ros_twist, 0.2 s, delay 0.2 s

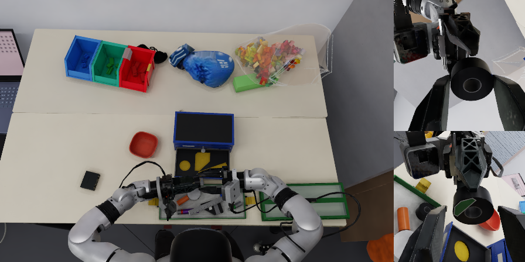R 252 -3 149, -4 98 -18, 76 15 64, 44. L 248 19 147, 18 -98 3, 64 9 -77, 34. Camera 63 20 1018, 37 0 -93, 3 -100 2

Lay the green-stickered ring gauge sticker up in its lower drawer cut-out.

right_twist: {linear: {x: -0.002, y: 0.001, z: 0.001}, angular: {x: 0.01, y: 0.01, z: 0.01}}
right_gripper: {position: 0.000}
left_twist: {linear: {x: 0.000, y: 0.000, z: 0.000}, angular: {x: 0.00, y: 0.00, z: 0.00}}
left_gripper: {position: 0.000}
